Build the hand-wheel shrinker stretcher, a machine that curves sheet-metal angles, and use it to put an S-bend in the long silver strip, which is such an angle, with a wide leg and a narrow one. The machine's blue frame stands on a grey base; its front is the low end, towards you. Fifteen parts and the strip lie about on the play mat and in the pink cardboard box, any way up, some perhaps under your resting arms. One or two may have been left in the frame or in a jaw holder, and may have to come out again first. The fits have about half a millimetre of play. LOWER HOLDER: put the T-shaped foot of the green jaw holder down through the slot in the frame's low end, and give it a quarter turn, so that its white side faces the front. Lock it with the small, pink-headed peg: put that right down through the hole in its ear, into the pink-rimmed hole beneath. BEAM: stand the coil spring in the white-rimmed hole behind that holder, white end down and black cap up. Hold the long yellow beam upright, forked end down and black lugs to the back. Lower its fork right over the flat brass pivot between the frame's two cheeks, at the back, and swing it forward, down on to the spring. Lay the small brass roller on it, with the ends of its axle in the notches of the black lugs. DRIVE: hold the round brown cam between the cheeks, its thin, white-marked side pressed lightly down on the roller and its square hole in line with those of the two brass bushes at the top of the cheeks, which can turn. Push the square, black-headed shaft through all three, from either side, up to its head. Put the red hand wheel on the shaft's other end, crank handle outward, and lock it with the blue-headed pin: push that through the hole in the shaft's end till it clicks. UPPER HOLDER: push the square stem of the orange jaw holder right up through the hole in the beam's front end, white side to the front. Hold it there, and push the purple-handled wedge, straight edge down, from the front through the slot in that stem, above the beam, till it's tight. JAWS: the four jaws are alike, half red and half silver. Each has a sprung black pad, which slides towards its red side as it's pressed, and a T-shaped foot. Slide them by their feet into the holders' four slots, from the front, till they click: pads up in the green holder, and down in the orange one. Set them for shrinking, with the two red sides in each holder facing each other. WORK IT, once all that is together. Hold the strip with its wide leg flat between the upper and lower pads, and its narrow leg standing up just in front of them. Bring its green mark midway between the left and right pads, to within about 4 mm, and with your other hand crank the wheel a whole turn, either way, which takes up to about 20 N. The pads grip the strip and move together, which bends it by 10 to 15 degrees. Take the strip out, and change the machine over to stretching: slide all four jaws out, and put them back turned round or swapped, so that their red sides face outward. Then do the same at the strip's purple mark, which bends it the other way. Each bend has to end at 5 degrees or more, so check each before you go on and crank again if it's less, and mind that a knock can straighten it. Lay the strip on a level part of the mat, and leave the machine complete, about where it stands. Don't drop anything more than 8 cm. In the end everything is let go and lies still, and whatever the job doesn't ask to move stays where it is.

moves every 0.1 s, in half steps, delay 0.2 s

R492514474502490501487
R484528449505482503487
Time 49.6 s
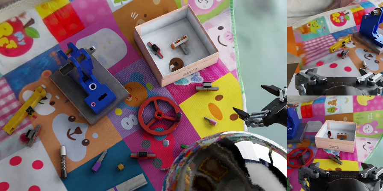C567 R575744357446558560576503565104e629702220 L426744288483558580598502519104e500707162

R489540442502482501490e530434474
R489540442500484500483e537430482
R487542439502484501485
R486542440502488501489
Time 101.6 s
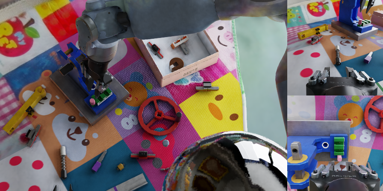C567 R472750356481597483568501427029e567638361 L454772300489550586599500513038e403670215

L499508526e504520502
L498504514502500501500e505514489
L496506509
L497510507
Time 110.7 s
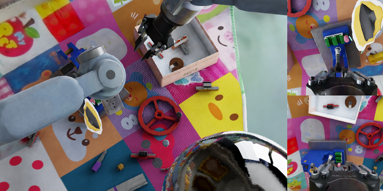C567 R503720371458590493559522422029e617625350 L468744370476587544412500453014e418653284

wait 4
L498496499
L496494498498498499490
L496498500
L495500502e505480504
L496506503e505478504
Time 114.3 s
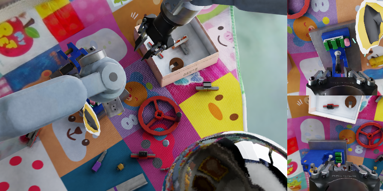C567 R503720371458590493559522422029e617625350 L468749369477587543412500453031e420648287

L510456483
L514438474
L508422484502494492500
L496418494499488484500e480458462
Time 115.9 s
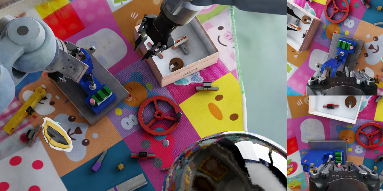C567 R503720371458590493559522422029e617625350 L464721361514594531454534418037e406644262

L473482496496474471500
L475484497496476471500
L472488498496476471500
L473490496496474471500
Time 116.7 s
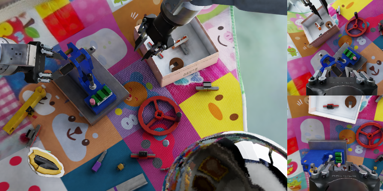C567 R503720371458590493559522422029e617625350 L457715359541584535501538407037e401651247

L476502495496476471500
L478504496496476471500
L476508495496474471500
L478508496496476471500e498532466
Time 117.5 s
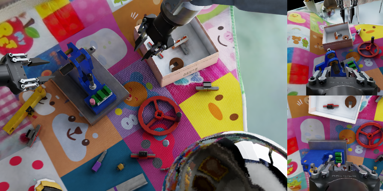C567 R503720371458590493559522422029e617625350 L451717358559565547546521414037e400660233

L486524498496476471500
L490528498496478471500
L492530498496484480500
L494532499496490489500
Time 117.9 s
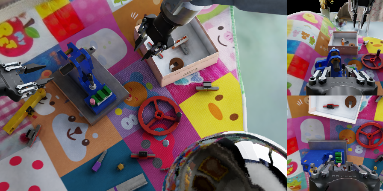C567 R503720371458590493559522422029e617625350 L449721358563554556563508423037e400663228

L497524501498494495500
L497522501500496496500
L500516500
L500514500499498497500
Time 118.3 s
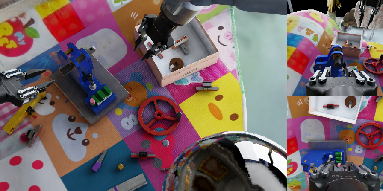C567 R503720371458590493559522422029e617625350 L448726358562551559567503426037e401665227

L499512502499498497500
L499512502500496496500
L499514502e503516499
L500510500
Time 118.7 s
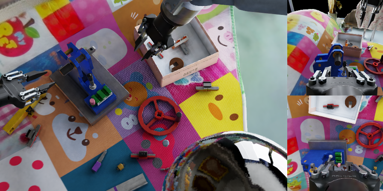C567 R503720371458590493559522422029e617625350 L448729359562550560569501427037e401667227

hold
hold
hold
hold
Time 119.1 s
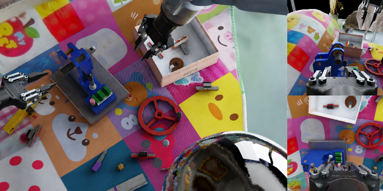C567 R503720371458590493559522422029e617625350 L448730359562550560569501428037e401668227

hold
L513498510
L526498521
L523496517
L519498516
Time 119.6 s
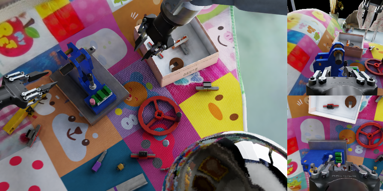C567 R503720371458590493559522422029e617625350 L450731361562550560569501428037e401669228

L518502517
L520502518
L513502510
L509504509
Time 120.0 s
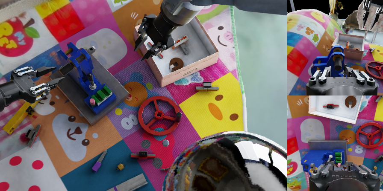C567 R503720371458590493559522422029e617625350 L454731364563550560569501427037e401670232

L507506508
L507508508
L506508505
L506508505
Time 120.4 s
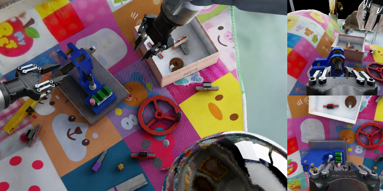C567 R503720371458590493559522422029e617625350 L456731365563550560569501427037e401670233

L506508505
L505506504
L501506503
L500504500
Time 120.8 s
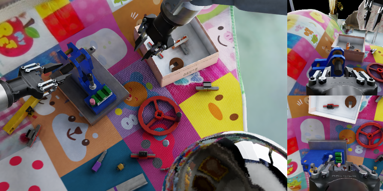C567 R503720371458590493559522422029e617625350 L457732367563550560569501427037e401671235

hold
L500502500498500499462
L500502500498500499462
L500500500498500499474
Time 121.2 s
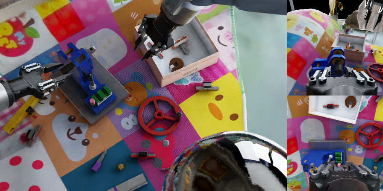C567 R503720371458590493559522422029e617625350 L457733367563550560569501428032e401671235

L500500500500500500481
L500500500500500500481
L500500500500500500481
hold
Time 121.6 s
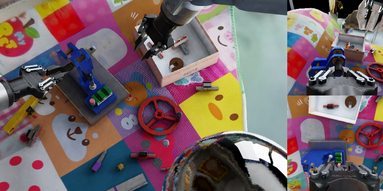C567 R503720371458590493559522422029e617625350 L457733367563550560569500427020e401671235

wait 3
L497500496
L494500493
L490500489
L484500486
L482500483
L479500479
L474500475
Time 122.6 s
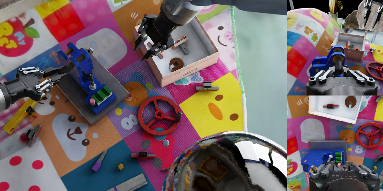C567 R503720371458590493559522422029e617625350 L455733364563550559569500427020e401670233

L471500473
L468500470
L468500470
L478500481
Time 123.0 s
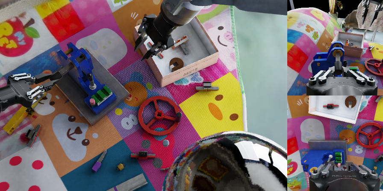C567 R503720371458590493559522422029e617625350 L449733359563550560569500427020e401669229

L483500485
L482500483
L478500481
L484500486
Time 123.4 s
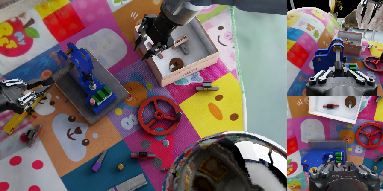C567 R503720371458590493559522422029e617625350 L445733356563550559569500427020e401668225

L487500490e502506486
L489500490e501506487
L486498491
L486498491
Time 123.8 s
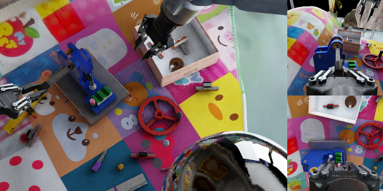C567 R503720371458590493559522422029e617625350 L443733353563550559569500427020e401668223

L486496491
L490496493
L495496497
L498496499
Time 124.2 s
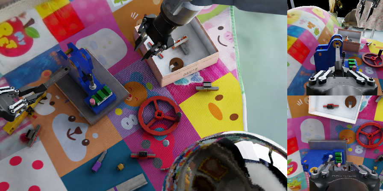C567 R503720371458590493559522422029e617625350 L441733351563550559569500427020e401668222

hold
L497496501
hold
hold
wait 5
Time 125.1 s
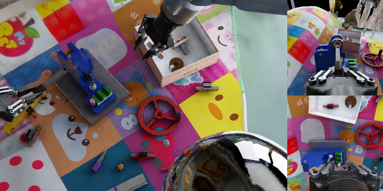C567 R503720371458590493559522422029e617625350 L441733352563550560569500427020e402668220

hold
L497522479500494500490
L493544459497490501490
L498552453496490500490
L503548455497492501490
L500552452497494501490
L500552453496496500490
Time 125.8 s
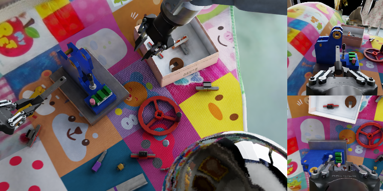C567 R503720371458590493559522422029e617625350 L439740345558551563573501432020e402667215

L499552455497494501490
L499554455497492501490
L501554456496494500490
L500554458498496499490
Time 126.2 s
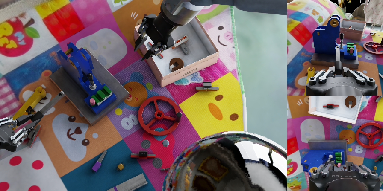C567 R503720371458590493559522422029e617625350 L437751336554553566577501437020e403666209

L498556457500494500490
L495558458496492500490
L498552466496494500490
L499544478497496501490
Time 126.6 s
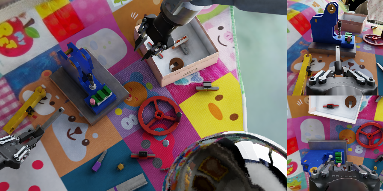C567 R503720371458590493559522422029e617625350 L437761328551553568580500440020e404665207

L499542479497496501490
L502534486e504516495
L501528487500498500490e504516495
L502520492
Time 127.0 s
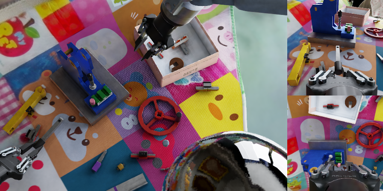C567 R503720371458590493559522422029e617625350 L436769324549554569581500442020e404667206

L502518496
L502514501
L502514501
L503514499
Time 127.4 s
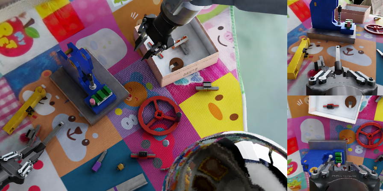C567 R503720371458590493559522422029e617625350 L436771323548554569582500443020e405668206

L504516500
L504514500
L503510499
L503504499
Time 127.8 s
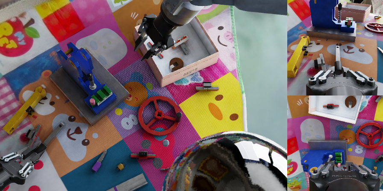C567 R503720371458590493559522422029e617625350 L436774323548554569582500443020e405670207

L503504499
L504502500
L504502500
L504502500
L504502500
L504502500
L504502500
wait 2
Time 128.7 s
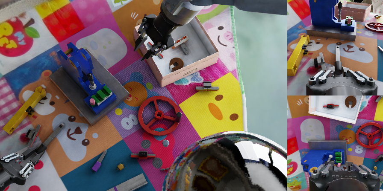C567 R503720371458590493559522422029e617625350 L436775323548554569582500443020e405670207

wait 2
L500500500500500500518
L500500500500498500518
L500500500500498500515
L499500497498500499505
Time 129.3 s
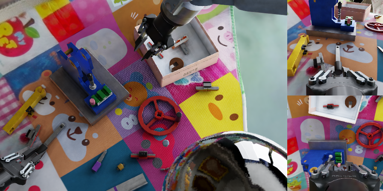C567 R503720371458590493559522422029e617625350 L436774323548554569582500443032e405670207

L494488493
L489476490
L484460488
L483450485
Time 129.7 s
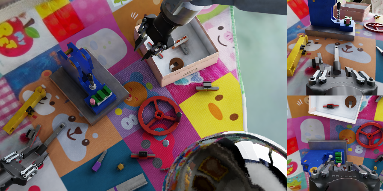C567 R503720371458590493559522422029e617625350 L436773322548554569582500443036e405668206

L482446483
L483448483
L481424498499498502500
L477398511496498505500
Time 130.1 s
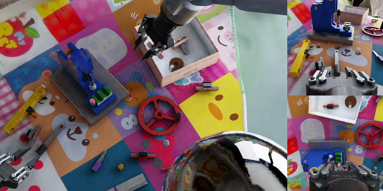C567 R503720371458590493559522422029e617625350 L433764318548554569582500443036e406662201

L453400540494500508500
L434422556491500509500
L427466561491498509500
L433502555494498508500
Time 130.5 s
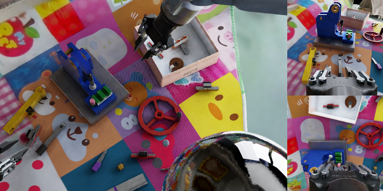C567 R503720371458590493559522422029e617625350 L426748323546561564582499443036e407658198

L439522546493498506500
L447536539493498506500
L456550537495498506500e493548543
L467556529493498506500e498548539
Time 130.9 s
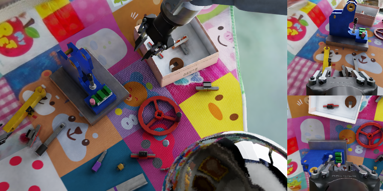C567 R503720371458590493559522422029e617625350 L415751332543566561582500443036e404665206

L477538516495498502500
L485532508
L490534507
L495536506497498501500
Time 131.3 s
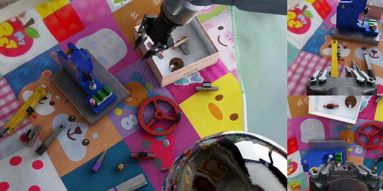C567 R503720371458590493559522422029e617625350 L411759337541569559582500443036e403672213

L494530504
L495524502
L494522499
L494518499
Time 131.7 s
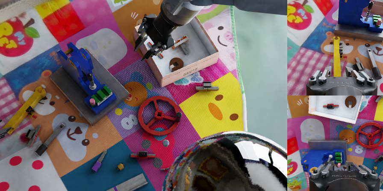C567 R503720371458590493559522422029e617625350 L411765338540570559583500443036e403674216

L495514502
L495514502
L496516500
L496514500
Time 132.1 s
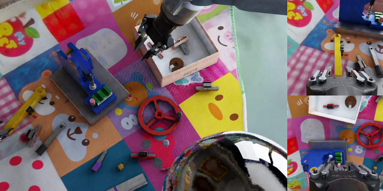C567 R503720371458590493559522422029e617625350 L410768338540570559583500444036e404675217

L496508498
L496504498
L495502497
L495502497
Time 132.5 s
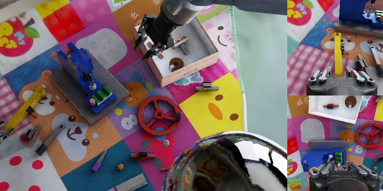C567 R503720371458590493559522422029e617625350 L410770339540570559583500444036e404676218

L496502498
L496502498
L496502498
L496502498
L496502498
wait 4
L509504513499498502500
L521508525
L524504520
L518506517
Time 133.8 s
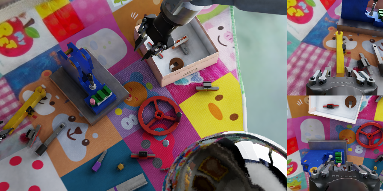C567 R503720371458590493559522422029e617625350 L411771341539571559583500445036e404677218

L511510518
L515510520
L508506512
L502506510
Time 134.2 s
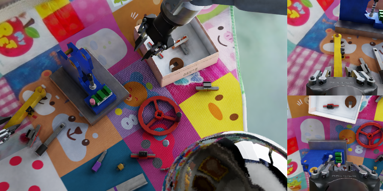C567 R503720371458590493559522422029e617625350 L415773344539571559583500444036e404679221

L502508510
L504508511
L503506508
L504506506
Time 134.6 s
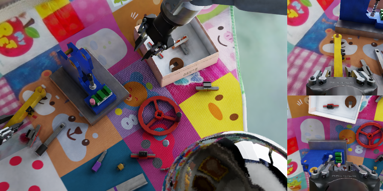C567 R503720371458590493559522422029e617625350 L416775346539571559583500444036e404681223

L503506508
L504506506
L501504503
hold
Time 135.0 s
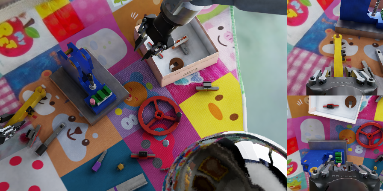C567 R503720371458590493559522422029e617625350 L416776347539571559583500444036e404682224

hold
L500502500497498501464
L500502500497498501464
L503502499500500500475
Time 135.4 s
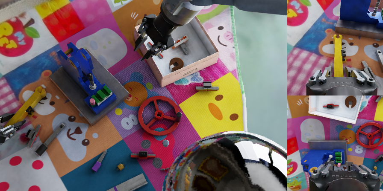C567 R503720371458590493559522422029e617625350 L416776347538571559584501445026e404682224

L503500499500500500481
L501502498500500500481
L501502498500500500481
hold
